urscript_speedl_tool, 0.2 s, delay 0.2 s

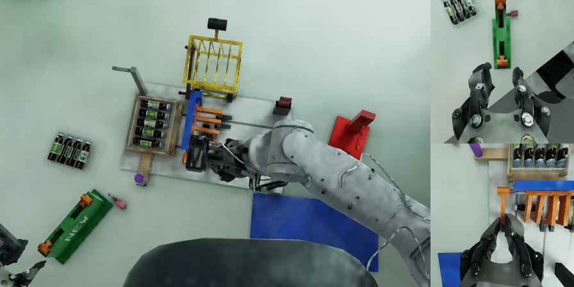R -7 967 193, -59 80 8, 13 0 99, 7. L -365 903 -12, 38 79 48, 78 0 -62, 38. Camera 1028, 0 97 24, 100 0 0

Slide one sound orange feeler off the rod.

speedl(in_tool([-0.122, -0.004, -0.176, -0.01, -0.77, 0.05]), a=5) # right
rq_move(255) # right
speedl(in_tool([-0.001, -0.004, 0.068, 0.00, 0.00, 0.00]), a=5) # left
rq_move(174) # left
